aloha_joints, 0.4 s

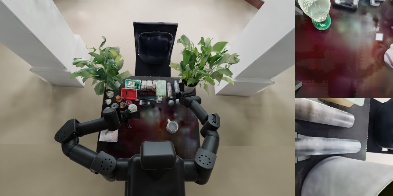R joints -56 -32 73 -57 -85 31 -23, 612 -244 30, 56 4 -83, 7 -100 0, 28. L joints -73 67 -81 -143 38 72 -40, 310 172 207, 1 -26 -97, -100 -5 0, 107. Camera 80 42 1339, 35 0 -94, 1 -100 0
[-1.268, 1.161, -1.415, -2.488, 0.656, 1.252, -0.698, 1.00, -0.969, -0.563, 1.273, -1.001, -1.486, 0.535, -0.401, 0.26]

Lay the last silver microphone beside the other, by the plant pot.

[-1.268, 1.161, -1.415, -2.488, 0.656, 1.252, -0.698, 1.00, -0.967, -0.558, 1.276, -0.990, -1.486, 0.536, -0.392, 0.41]
